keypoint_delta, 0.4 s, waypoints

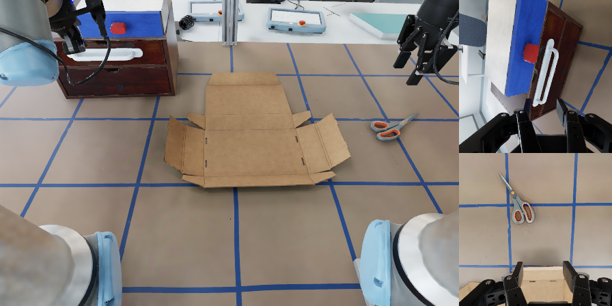R 391 335 523, 0 100 0, 4 0 -100, 60. L -336 308 614, -16 70 70, 25 71 -66, 43. Camera 577, 2 76 65, 100 -2 0

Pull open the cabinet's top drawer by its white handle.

R500500500500500504500499495 L489568494512476533539478516
